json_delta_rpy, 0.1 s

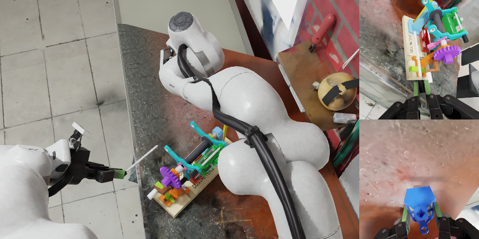R 793 -227 83, 12 -27 -96, 97 -19 17, 44. L 484 109 165, -3 -81 -58, -68 -41 61, 12. Camera 2 62 1208, 50 -13 -86, -25 -97 0

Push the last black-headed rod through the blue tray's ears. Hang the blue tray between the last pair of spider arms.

{"right": {"position": {"x": -1.7, "y": 1.5, "z": 1.3}, "rotation": {"roll": 0.2, "pitch": 0.0, "yaw": -0.6}, "grip": 0.05}, "left": {"position": {"x": -6.0, "y": 2.0, "z": 2.4}, "rotation": {"roll": -0.6, "pitch": 0.5, "yaw": 0.3}, "grip": 0.00}}
